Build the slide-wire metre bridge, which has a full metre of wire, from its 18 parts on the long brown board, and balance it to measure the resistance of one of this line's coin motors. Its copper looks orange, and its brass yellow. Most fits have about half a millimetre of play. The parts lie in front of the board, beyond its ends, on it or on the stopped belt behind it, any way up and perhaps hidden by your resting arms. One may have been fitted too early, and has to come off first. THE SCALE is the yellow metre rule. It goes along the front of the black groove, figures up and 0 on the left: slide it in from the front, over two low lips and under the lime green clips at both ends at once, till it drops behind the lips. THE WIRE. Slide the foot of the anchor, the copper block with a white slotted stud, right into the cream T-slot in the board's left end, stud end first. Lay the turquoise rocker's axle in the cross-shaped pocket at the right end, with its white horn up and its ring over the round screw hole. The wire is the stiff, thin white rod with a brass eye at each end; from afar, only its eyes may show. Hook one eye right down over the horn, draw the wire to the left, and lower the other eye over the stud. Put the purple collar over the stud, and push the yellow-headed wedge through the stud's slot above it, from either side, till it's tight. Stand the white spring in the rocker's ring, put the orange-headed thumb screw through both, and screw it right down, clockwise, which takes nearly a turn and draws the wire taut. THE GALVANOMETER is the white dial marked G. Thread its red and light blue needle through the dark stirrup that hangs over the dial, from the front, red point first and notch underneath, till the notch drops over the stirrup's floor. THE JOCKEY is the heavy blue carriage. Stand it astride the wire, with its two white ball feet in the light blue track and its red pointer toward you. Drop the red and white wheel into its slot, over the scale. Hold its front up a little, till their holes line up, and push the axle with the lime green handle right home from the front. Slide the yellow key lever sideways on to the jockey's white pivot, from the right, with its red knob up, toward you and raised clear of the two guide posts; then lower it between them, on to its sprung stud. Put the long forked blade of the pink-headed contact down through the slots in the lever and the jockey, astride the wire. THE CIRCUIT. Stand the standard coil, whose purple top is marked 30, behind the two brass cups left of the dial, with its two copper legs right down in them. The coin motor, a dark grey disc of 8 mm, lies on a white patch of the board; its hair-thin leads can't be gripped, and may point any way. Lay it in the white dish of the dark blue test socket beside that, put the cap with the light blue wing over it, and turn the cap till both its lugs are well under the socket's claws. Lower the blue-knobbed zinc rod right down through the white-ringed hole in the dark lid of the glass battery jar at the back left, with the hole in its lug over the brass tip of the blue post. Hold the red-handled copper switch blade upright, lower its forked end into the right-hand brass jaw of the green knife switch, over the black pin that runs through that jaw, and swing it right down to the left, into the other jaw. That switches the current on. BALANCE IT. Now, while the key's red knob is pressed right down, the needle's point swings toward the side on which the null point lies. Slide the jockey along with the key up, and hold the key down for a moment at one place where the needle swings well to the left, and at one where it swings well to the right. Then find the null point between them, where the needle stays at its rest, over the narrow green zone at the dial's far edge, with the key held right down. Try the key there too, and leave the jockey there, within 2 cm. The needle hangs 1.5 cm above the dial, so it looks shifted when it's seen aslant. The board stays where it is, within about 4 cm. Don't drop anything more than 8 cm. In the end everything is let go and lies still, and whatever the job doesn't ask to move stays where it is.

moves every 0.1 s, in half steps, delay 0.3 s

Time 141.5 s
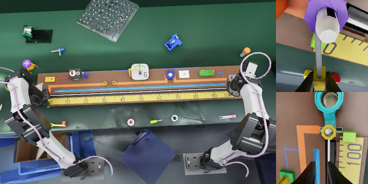C575 R625754329518594528502528404014 L383758301515596475591497542010

L501500506
L502500504
hold
hold
hold
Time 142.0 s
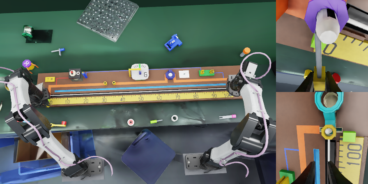C575 R625754329518594528502528404014 L383758301515595474591497542010

hold
L506500504
L511500504
L510500502
L505500502
L500500500502506499491
L497500497502514499491
L492500497502520499491
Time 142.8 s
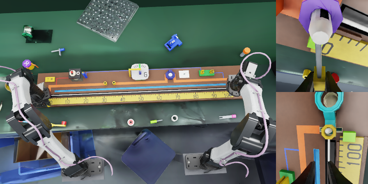C575 R625754329518594528502528404014 L384758302514595474591498542010

L489500496502526499491
L488500497502528499491
L486500497502528499491
L487500499502530499491
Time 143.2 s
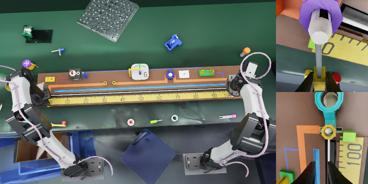C575 R625754329518594528502528404014 L384758302513595473592498538010

L487500499502530499491
L484500503502530499491
L481502506502532499491
L480502509502532499491
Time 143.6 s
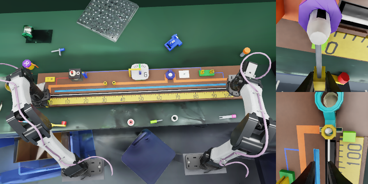C575 R625754329518594528502528404014 L382758301510595472596498527010

L478502510502532499491
L483500507502524499491
L489500505502518499491
L492500501502512499491
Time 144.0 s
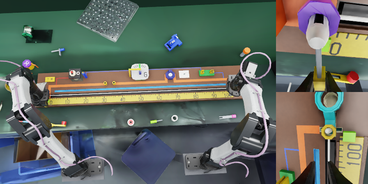C575 R625754329518594528502528404014 L380758302506595471599498514010

L493500503502508499491
L494500502
L494500502
L494500502
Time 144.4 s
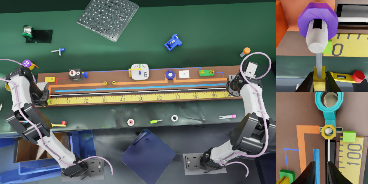C575 R625754329518594528502528404014 L379758302505595470600497507010

L496500502
hold
hold
hold
